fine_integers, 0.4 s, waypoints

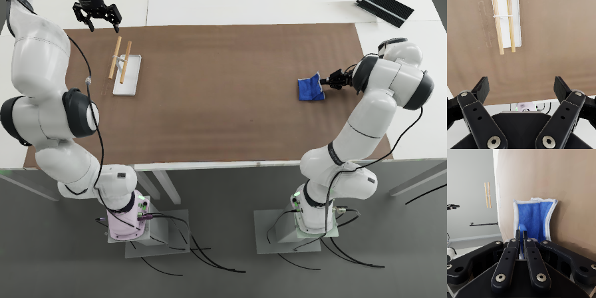R 504 -495 62, 8 95 -30, -2 -30 -95, 6. L 521 395 377, -5 -1 -100, -11 -99 2, 89. Camera -309 -11 1167, 40 -1 -91, -3 -100 0
50384,-49532,6172,-18717,789,-636,644,52108,39455,37712,31224,-1778,-769,8880

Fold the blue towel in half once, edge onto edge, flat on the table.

50147,-49553,6147,-18625,836,-639,43,52109,39455,37714,31225,-1779,-767,8880
